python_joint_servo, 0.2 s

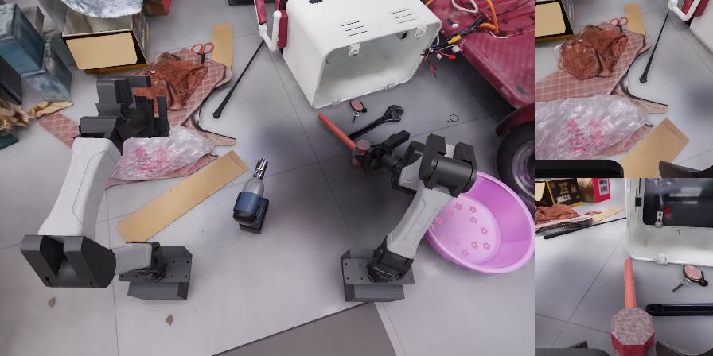R joints -21 122 40 54 -51 -20, 423 -351 101, 80 53 -29, 54 -84 -3, 74. L joints -1 71 71 -41 1 0, 335 314 349, 75 -2 -67, -2 -100 2, 74. Camera -156 6 1013, 46 0 -89, 1 -100 1
right.servo_j([-0.365, 2.129, 0.705, 0.939, -0.893, -0.356])
right.gripper.move(0.074)
left.servo_j([-0.009, 1.248, 1.238, -0.718, 0.016, -0.005])
left.gripper.move(0.074)

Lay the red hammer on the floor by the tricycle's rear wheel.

right.servo_j([-0.334, 2.236, 0.774, 1.007, -0.844, -0.338])
